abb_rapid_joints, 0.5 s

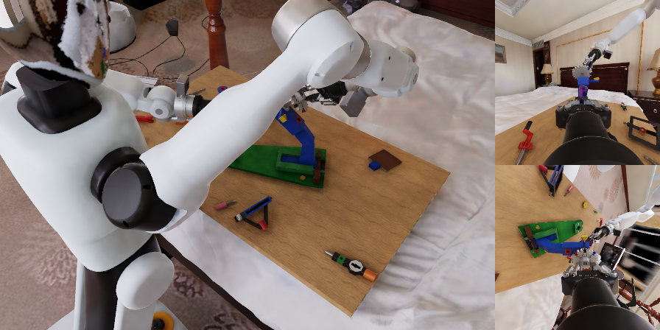R joints -108 -69 38 76 -34 36 61, 571 -87 373, 8 80 -59, -39 57 72, 30. L joints 10 -27 49 -106 -64 -18 10, 516 23 280, 54 -84 -1, -84 -54 0, 8. Camera -198 -616 1003, 52 49 -70, 69 -72 0
T_ROB_R: MoveAbsJ [-107.7,-68.6,38.1,75.6,-33.5,36.4,60.7], vmax, fine, tool0;
T_ROB_R: g_MoveTo 29.8;
T_ROB_L: MoveAbsJ [10.4,-27.5,49.3,-106.3,-63.7,-18.4,9.8], vmax, fine, tool0;
T_ROB_L: g_MoveTo 8.1;

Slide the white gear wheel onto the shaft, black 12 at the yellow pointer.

T_ROB_R: MoveAbsJ [-107.6,-71.0,35.7,77.6,-30.8,33.8,60.9], vmax, fine, tool0;
T_ROB_R: g_MoveTo 0.0;
T_ROB_L: g_MoveTo 0.0;
